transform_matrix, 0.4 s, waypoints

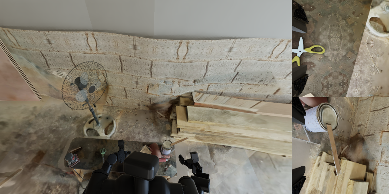R 375 -344 217, 79 20 -58, 25 -97 2, 82. L 376 221 112, 40 12 -91, 28 -96 0, 66. Camera -101 -29 1443, 68 4 -73, 6 -100 0
right matrix: 0.554 0.252 0.794 0.375 0.158 -0.967 0.198 -0.344 0.818 0.016 -0.575 0.217; gripper: 0.082
left matrix: 0.873 0.278 0.402 0.376 0.253 -0.961 0.115 0.221 0.418 0.001 -0.908 0.112; gripper: 0.066

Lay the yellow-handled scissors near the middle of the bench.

done
